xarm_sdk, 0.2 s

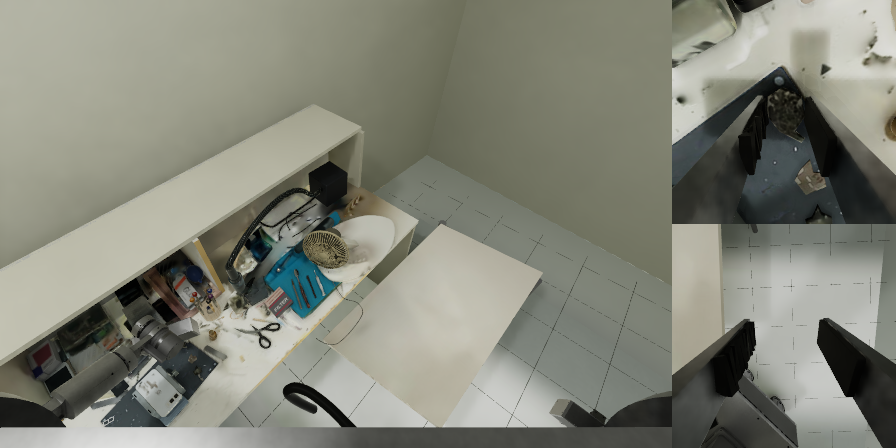R 212 -624 132, 25 -24 -94, -69 -72 0, 46. L 481 530 28, 24 11 -97, 41 -91 0, 27. Base. Camera 62 -1 1114, 66 0 -75, 0 -100 0
right.set_servo_cartesian([212.5, -624.2, 131.7, 180.0, -19.9, -43.9])
right.set_gripper_position(406)
left.set_servo_cartesian([481.4, 530.1, 27.6, -179.9, -15.2, 23.9])
left.set_gripper_position(235)
base.move(0.0, 0.0, 0.0)

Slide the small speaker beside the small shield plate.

right.set_servo_cartesian([212.5, -624.2, 131.8, 180.0, -19.9, -43.9])
right.set_gripper_position(393)
left.set_servo_cartesian([472.0, 527.6, 27.9, -179.9, -15.1, 23.9])
left.set_gripper_position(185)
